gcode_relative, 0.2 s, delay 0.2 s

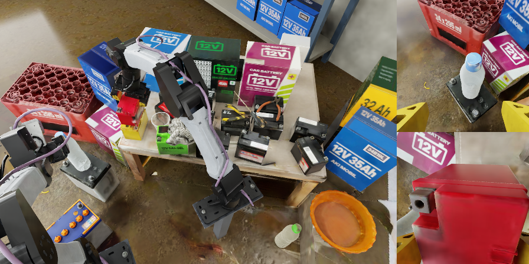R 465 -72 157, 17 18 -97, -57 -79 -25, 71. L 376 221 187, 80 -1 -60, -2 -100 0, 64. Camera -204 2 850, 51 -27 -82, -47 -88 0

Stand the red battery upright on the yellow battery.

T1 G91 G1 X0.3 Y-0.1 Z-0.4 A0.2 B0.1 C0.1 S31.8
T2 G91 G1 X0.0 Y0.0 Z0.0 A0.0 B0.0 C0.0 S64.8
